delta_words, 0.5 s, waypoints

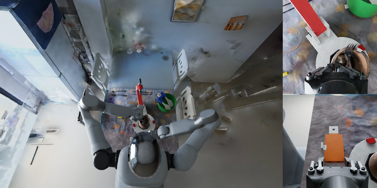R 39 1358 302, -55 84 2, 3 0 100, 54. L 21 1299 486, 12 96 25, 89 0 -45, 8. Camera 1425, 2 87 50, 100 -2 0

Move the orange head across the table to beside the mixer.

R left 76 down 4 away 7 cw 4 close 41 L right 0 tipaway 0 close 8
